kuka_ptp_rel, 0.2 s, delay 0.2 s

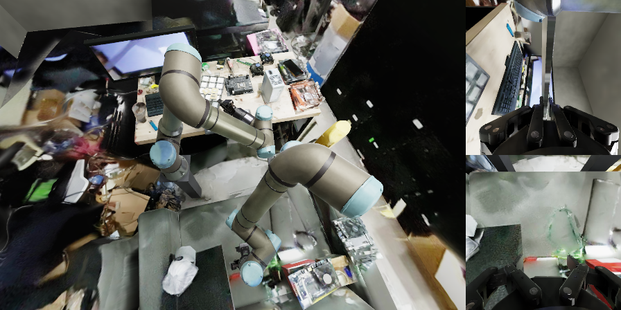R joints 229 -61 118 -147 -90 -50, -477 -69 -59, 0 -1 -100, 16 -99 1, 88. L joints -1 -68 108 -41 -50 -89, 302 45 202, 67 75 -1, 0 1 100, 11. Camera -338 11 971, 39 -3 -92, -3 -100 2

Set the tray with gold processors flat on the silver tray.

L: PTP_REL {A1 -6.08, A2 -1.38, A3 6.03, A4 -4.47, A5 4.69, A6 -0.02}
L: GRIP(0.4)
